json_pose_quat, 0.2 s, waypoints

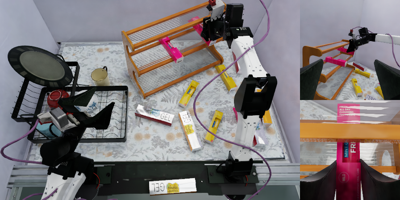R 589 -224 234, 78 41 -48, 47 -88 2, 36. L 168 187 362, 64 -51 58, -69 -71 13, 91. Camera -183 23 941, 50 1 -86, -1 -100 -2
{"right": {"position": [0.589, -0.224, 0.234], "rotation": [0.117, -0.832, -0.214, -0.498], "gripper": 0.036}, "left": {"position": [0.168, 0.187, 0.362], "rotation": [0.360, 0.444, -0.116, 0.812], "gripper": 0.091}}

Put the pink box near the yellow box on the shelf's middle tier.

{"right": {"position": [0.595, -0.223, 0.197], "rotation": [0.117, -0.848, -0.202, -0.476], "gripper": 0.030}}
